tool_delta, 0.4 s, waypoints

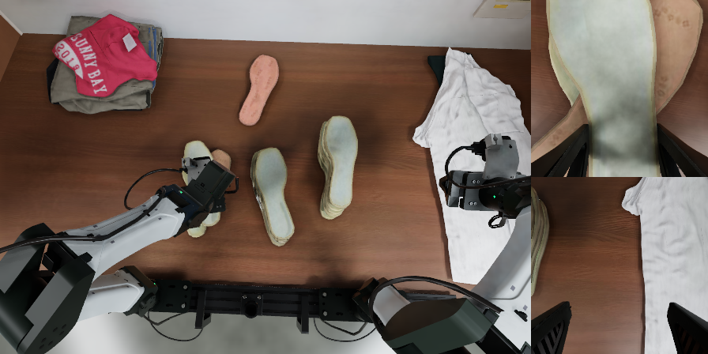R 394 600 183, 0 89 46, 100 1 -2, 80. L -152 776 209, -7 91 40, 99 1 14, 55. Camera 810, 0 95 31, 100 0 0

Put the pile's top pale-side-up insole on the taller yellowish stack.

R500500500500500500499 L541540438490507501494
